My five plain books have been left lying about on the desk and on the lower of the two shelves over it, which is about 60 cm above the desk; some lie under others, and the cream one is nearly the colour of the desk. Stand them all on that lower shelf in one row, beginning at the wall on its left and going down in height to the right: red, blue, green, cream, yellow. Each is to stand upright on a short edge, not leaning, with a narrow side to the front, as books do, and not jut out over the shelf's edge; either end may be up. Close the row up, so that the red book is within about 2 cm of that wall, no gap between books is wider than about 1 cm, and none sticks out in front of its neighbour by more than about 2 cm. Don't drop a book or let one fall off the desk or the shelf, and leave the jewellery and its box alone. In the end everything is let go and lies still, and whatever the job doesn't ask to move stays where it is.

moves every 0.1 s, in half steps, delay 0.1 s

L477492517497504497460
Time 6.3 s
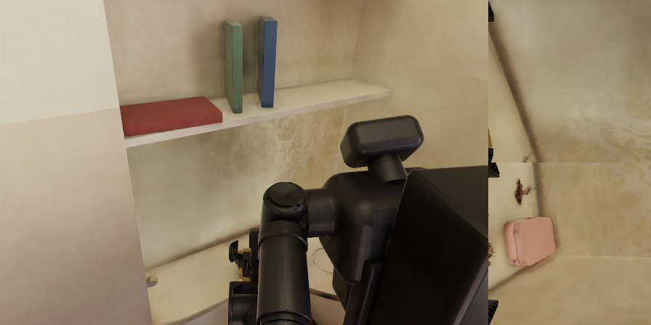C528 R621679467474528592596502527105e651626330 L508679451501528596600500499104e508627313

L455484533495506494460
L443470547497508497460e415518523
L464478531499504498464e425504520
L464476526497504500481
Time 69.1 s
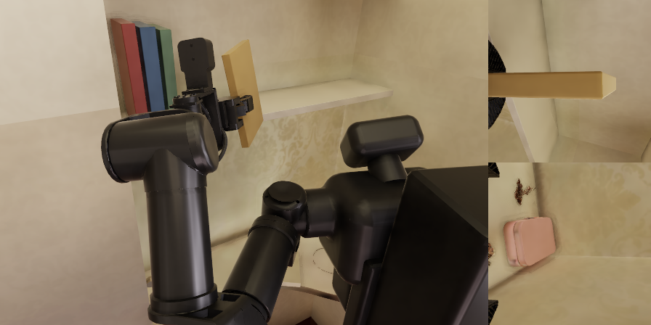C528 R621679467474528592596502527105e651626330 L495550423523513597597484479018e490596313

L447452524500464516490
L453464525498468513490
L461474523496474511490e547448497
L467478517497478508490e543454498
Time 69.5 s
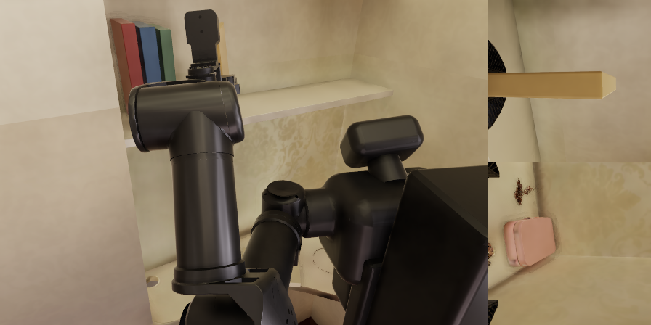C528 R621679467474528592596502527105e651626330 L485543428499515599600493502018e497586312

L482486510498486504490
L485488510498490504490
L482488510498488504490
L482488510498488504490
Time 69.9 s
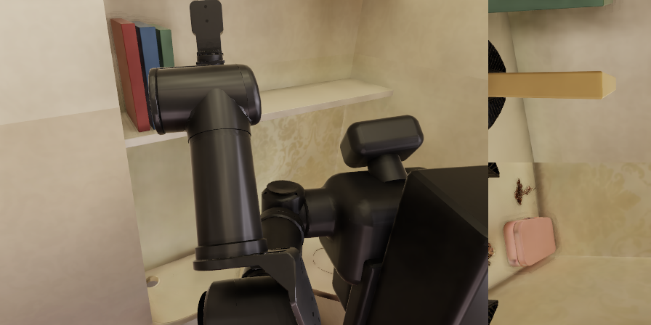C528 R621679467474528592596502527105e651626330 L481542430490518598599496511018e502580312

L487488506498490504490
L487488506498492504490
L487486506498490504490
L485488507498490504490
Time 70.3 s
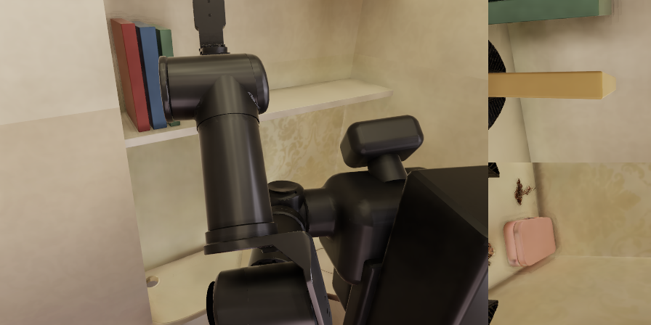C528 R621679467474528592596502527105e651626330 L479541432483520596598499518018e504576313

L491488505500494503490e495490504
L496490501e491498502
L500492500
L500494500
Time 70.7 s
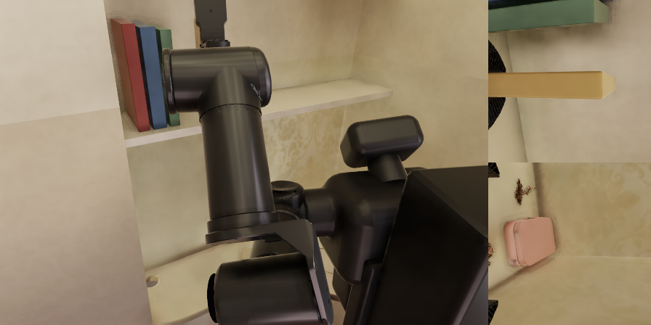C528 R621679467474528592596502527105e651626330 L477540433480521596598500520018e504574313

L500494500
L500494500
L499494498
L499496498
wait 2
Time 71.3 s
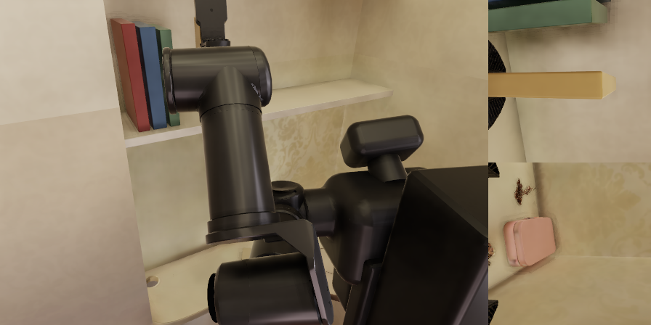C528 R621679467474528592596502527105e651626330 L477540433480520596598500520018e505573314

hold
L488506526500490500490
L475512551500482500490
L471524562497480500490
L468526561497480500490
L473526555497480500490e487466519
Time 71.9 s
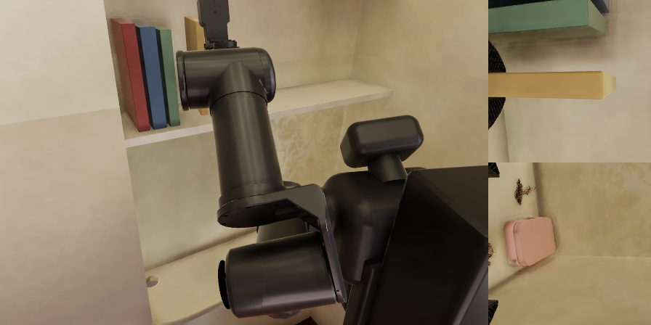C528 R621679467474528592596502527105e651626330 L472541444467518592594500534018e507568316

L477526546499484498490e477472520
L489520539499490498490
L488520526497490500490
L489518520497492500490e475490511
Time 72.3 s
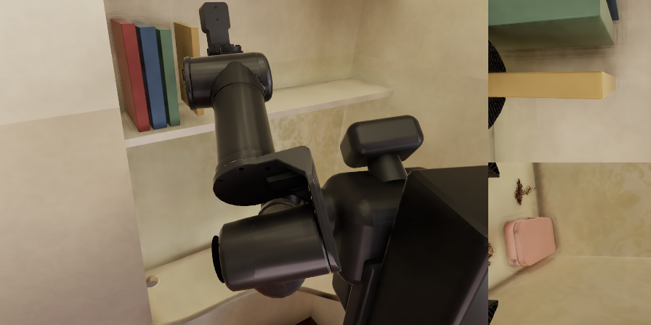C528 R621679467474528592596502527105e651626330 L468545451457519588590500544018e505562319

L490516516e465498509
L497512515500498500490
L495508510
L497512505
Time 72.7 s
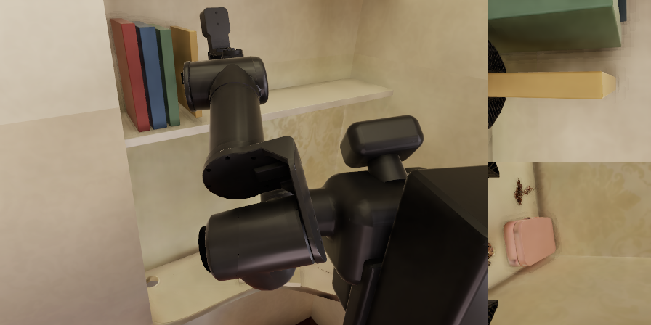C528 R621679467474528592596502527105e651626330 L466547454455519587589500546018e501561320

L497514503e479510500
L497518500e476514500
L500514500
L500506500
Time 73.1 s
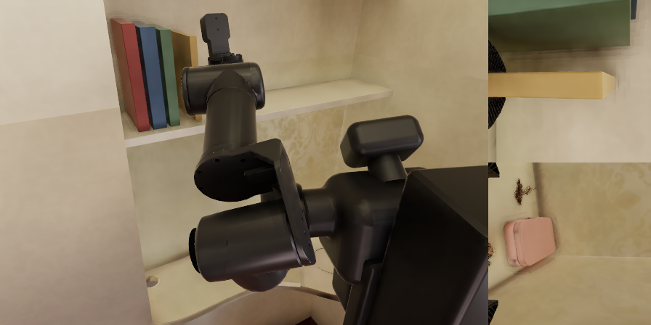C528 R621679467474528592596502527105e651626330 L466549455454519587589500546018e499562321

L500504500
L499504498
L499504498
L499504498
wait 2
L500502500500500500514
L500502500500500500510
L500502500500500500508
